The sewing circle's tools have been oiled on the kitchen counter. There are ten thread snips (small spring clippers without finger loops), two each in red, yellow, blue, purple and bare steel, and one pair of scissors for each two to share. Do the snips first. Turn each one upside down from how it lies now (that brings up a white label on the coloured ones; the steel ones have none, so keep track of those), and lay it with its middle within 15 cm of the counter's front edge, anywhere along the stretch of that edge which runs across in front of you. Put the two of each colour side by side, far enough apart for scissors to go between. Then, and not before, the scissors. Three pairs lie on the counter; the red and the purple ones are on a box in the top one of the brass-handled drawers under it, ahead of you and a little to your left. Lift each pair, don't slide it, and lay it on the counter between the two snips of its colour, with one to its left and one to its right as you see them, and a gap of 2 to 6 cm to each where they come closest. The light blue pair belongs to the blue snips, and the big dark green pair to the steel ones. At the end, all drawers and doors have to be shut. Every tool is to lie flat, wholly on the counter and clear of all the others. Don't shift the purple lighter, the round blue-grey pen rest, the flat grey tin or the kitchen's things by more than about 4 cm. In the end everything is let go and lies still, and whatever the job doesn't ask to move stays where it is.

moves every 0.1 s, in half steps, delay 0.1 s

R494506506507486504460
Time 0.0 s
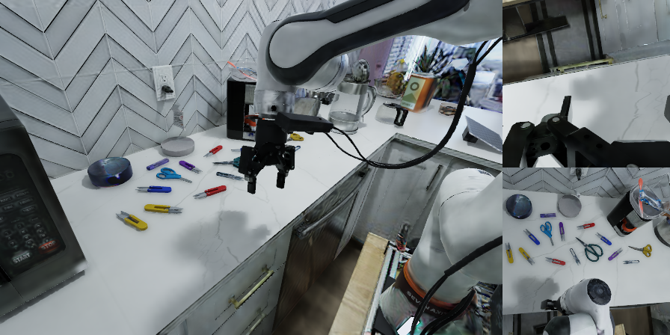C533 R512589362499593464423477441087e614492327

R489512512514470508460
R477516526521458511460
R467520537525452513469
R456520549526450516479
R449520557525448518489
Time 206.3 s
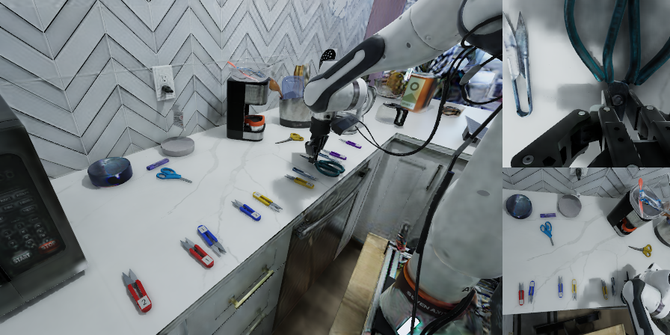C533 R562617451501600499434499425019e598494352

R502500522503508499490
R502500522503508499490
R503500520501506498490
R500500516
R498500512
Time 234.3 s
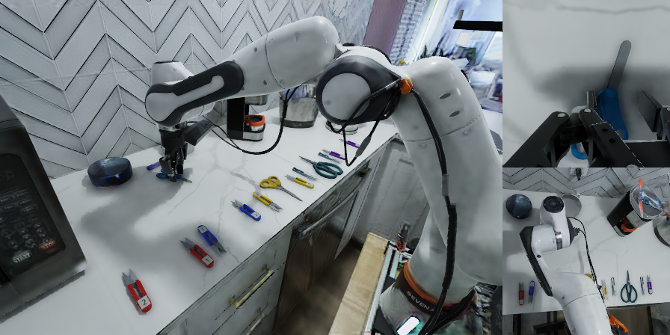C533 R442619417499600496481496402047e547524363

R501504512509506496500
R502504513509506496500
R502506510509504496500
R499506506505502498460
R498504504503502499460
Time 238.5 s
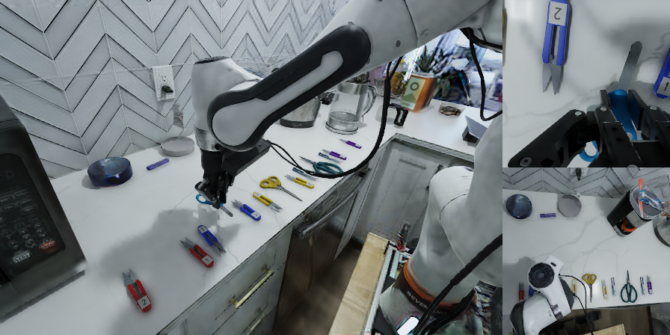C533 R484609373504600499445502417024e587494340

R529522479502504505490
R524526481502504505490
R520522484502502505490
R516520486502502505490
R516520488
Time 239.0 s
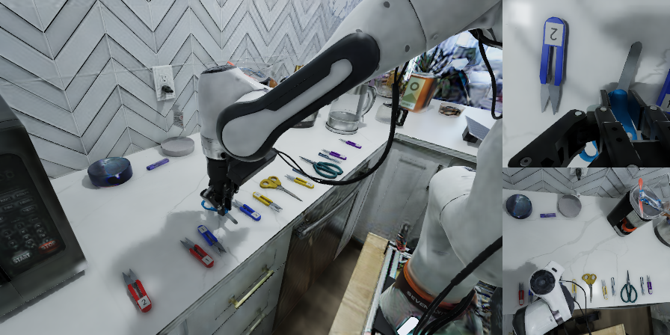C533 R487613372504600499443501418024e588494339

R513522489
R512524490
R509524491
R509520491
R506516492
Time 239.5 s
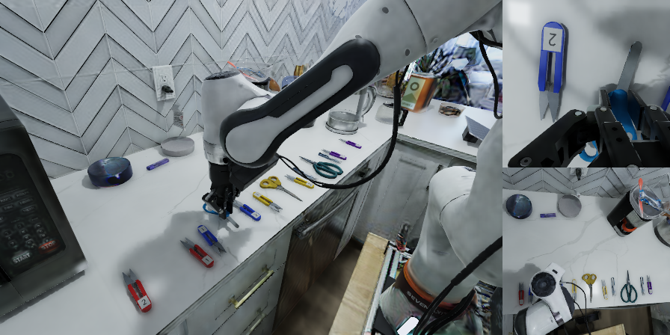C533 R488615371503600499442501418024e588494339

R506512492
R506510492
R506510492
R506510492
R506508492
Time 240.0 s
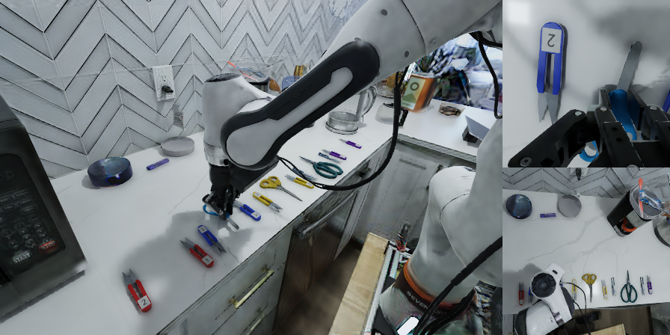C533 R488617371502600500442501418024e588494339

R506504497
R505498498
R505496503
R505494503
R504494502
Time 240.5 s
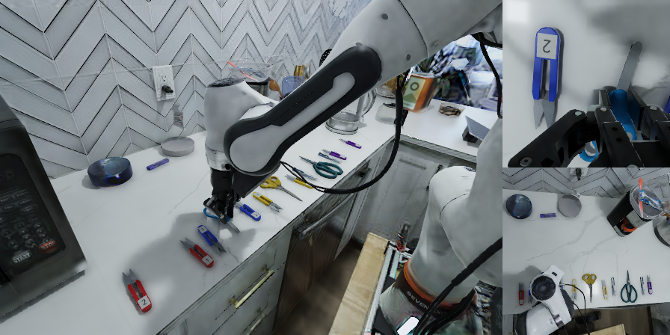C533 R488617370502600500442501418024e589494339

R502496501
hold
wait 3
R500510500
R500518500
R499516502500500500518
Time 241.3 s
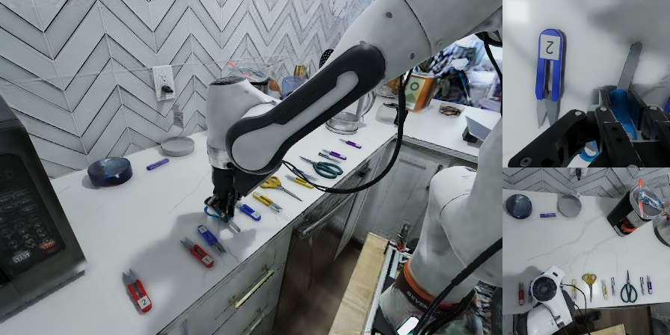C533 R489617370502600500442501418024e589493338

R496514503500500500518
R495510502500500500518
R492508502500500500510
R492508502
R492508502
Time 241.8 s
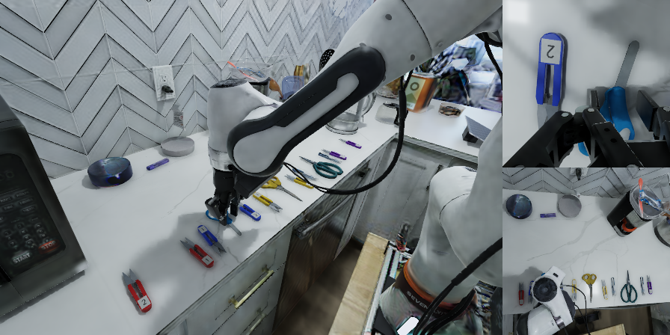C533 R489618370501600500442501418042e589494338

R493508501
R495506502
R495504502
R495500502
R495498502
